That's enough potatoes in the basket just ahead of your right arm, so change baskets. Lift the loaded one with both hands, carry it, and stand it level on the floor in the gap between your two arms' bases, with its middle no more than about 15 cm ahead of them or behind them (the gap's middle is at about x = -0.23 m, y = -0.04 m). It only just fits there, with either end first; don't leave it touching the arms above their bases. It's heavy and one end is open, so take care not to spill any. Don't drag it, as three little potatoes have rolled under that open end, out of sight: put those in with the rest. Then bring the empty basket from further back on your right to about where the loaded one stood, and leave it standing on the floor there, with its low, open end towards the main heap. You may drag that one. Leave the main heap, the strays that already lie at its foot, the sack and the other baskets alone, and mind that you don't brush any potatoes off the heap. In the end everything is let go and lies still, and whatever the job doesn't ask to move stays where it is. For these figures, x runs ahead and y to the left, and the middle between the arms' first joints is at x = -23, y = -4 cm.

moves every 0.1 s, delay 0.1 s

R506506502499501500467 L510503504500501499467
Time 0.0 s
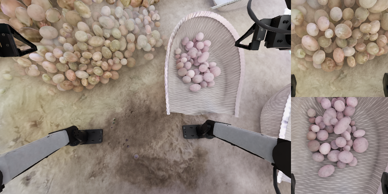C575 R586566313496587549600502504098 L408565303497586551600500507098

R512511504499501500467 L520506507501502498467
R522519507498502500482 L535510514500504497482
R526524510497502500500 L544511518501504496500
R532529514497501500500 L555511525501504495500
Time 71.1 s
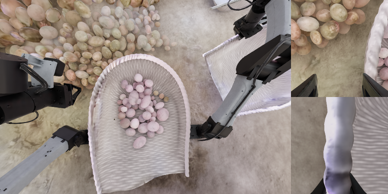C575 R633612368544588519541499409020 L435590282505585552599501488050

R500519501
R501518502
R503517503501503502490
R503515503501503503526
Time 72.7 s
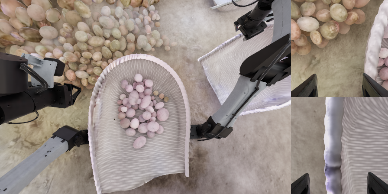C575 R632607367541588523543504410066 L435590282505585552599501488050

R518479470498490508500
R527482458495491508500
R531488449492492508500
R533496441489493509500
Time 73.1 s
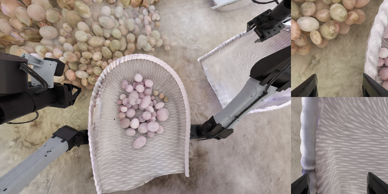C575 R641601358534591524546506411066 L435590282505585552599501488050

R533501436487493509500
R533501435488493509500
R533501435489492510500
R532500436492492510500
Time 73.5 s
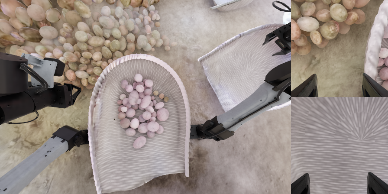C575 R656601338527595513545500411066 L435590282505585552599501488050

R532500436494492509500
R532500438495492508500
R530501438496492507500
R529502439497492506500
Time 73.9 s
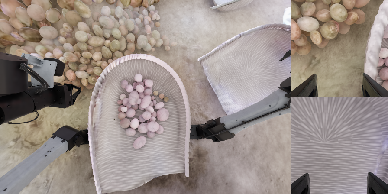C575 R672602316520598507545497411066 L435590282505585552599501488050

R529503440498492505500
R528506441499491505500
R528508443500490505500
R523512454501490505500
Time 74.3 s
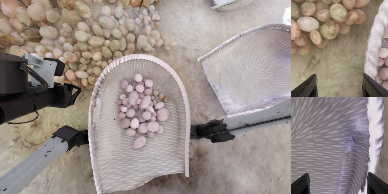C575 R685603293518598505545496411066 L435590282505585552599501488050

R521516464502490506500
R513522480502490506500
R507525492503491506500
R500520502502492505500
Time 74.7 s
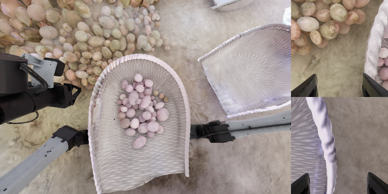C575 R693605278517598505547497412066 L435590282505585552599501488050

R498515507502493504500
R498510508502495503500
R498509507502496503500
R497509506502497504500
